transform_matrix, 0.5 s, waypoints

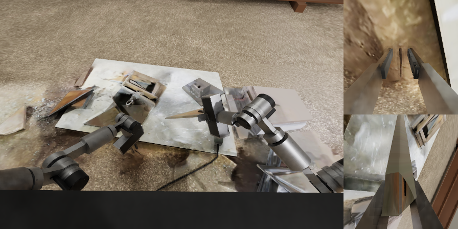R 598 -124 268, 63 25 -73, 68 28 68, 9. L 533 221 3, -1 0 -100, 81 -58 -1, 24. Base. Camera 148 -1 874, 59 1 -81, 1 -100 -1
right matrix: -0.371 0.678 0.635 0.598 0.929 0.276 0.248 -0.124 -0.007 0.681 -0.732 0.268; gripper: 0.009
left matrix: 0.584 0.812 -0.009 0.533 0.812 -0.584 0.000 0.221 -0.005 -0.007 -1.000 0.003; gripper: 0.024
base: 0.000 0.000 0.000

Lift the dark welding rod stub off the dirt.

right matrix: -0.368 0.688 0.626 0.598 0.930 0.272 0.248 -0.124 0.000 0.673 -0.740 0.268; gripper: 0.000
left matrix: 0.585 0.811 -0.009 0.534 0.811 -0.585 0.000 0.219 -0.005 -0.007 -1.000 0.002
base: 0.000 0.000 0.001
